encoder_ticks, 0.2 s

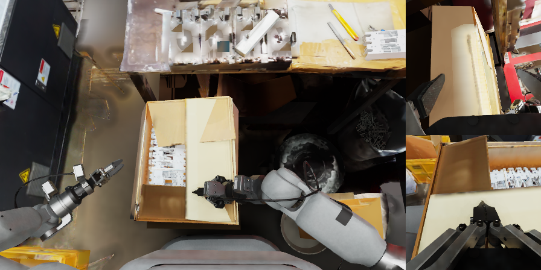R joints -60 48 -18 117 5 -28 -39, 231 76 -94, 5 75 -65, 100 -7 0, 0. L joints 20 -21 92 -73 -139 -4 74, 331 317 -112, 62 -76 -18, -4 -26 96, 99. Camera 134 4 846, 29 5 -96, 1 -100 -5
1369,2596,1847,3380,2106,1727,1607,0,2272,1814,3099,1219,472,2006,2887,99

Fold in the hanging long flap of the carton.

1379,2590,1835,3380,2117,1727,1618,0,2340,1729,3051,1341,409,2076,2945,100
